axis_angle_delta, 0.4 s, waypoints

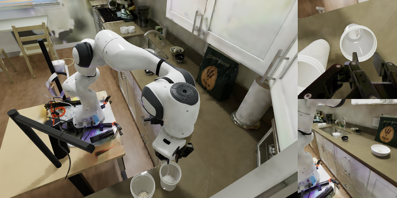R 263 -650 422, 2 0 -100, 96 -27 2, 32. Camera 69 -880 1013, 28 67 -69, 92 -39 0

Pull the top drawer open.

position: 7.8 12.7 -6.1; rotation: 0.43 -0.73 0.53 23.3; gripper: 3.2
